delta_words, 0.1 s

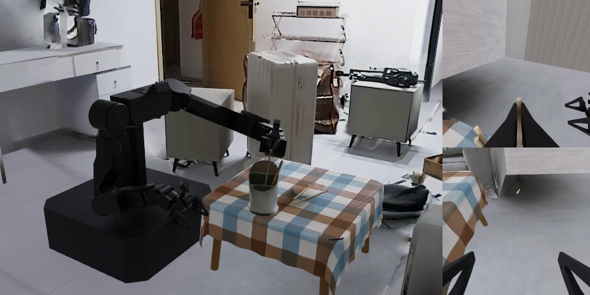R -85 805 1452, 78 36 -51, -55 3 -83, 99. L 187 608 1608, -21 -4 -98, -97 -11 21, 4. Base. Camera 845, 0 34 94, 100 0 0

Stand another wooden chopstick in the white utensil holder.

R right 0 L down 3 tipaway 0 close 4 B500500500
